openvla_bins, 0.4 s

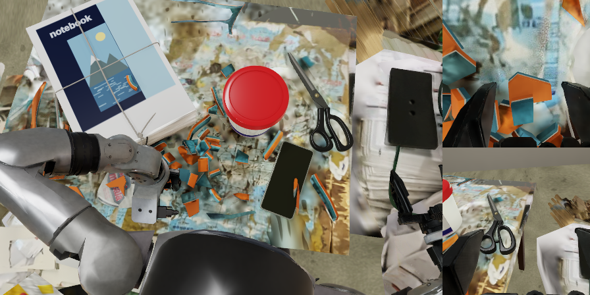R 334 44 537, -11 -86 51, 99 -9 7, 81. L -128 80 692, -1 32 95, -99 -15 4, 57. Camera 704, 0 -25 -97

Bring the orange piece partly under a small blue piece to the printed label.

128 128 128 128 128 128 255 128 129 128 128 128 128 51
